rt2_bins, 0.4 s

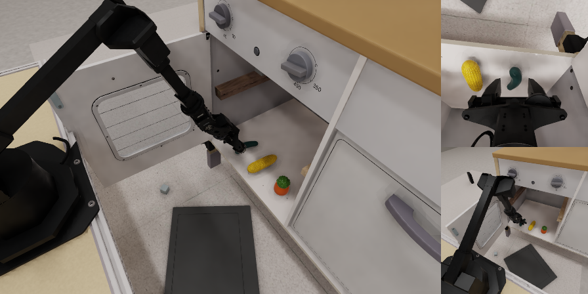R 441 56 203, 55 2 -83, -11 99 -5, 43. Camera 151 -314 742, 35 54 -76, 84 -54 0

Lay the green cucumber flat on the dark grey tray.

0 141 131 134 134 124 125 65
